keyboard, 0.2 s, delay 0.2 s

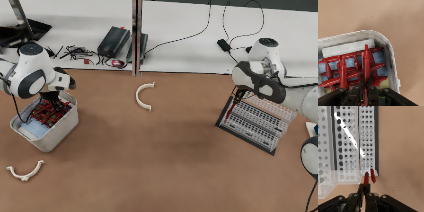R 446 896 676, 2 100 -3, -50 -2 -87, 9. L -370 935 606, 0 100 -1, 74 0 -67, 9. Camera 1097, 7 82 57, 100 -9 0

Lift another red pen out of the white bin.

R> x8 L> x8
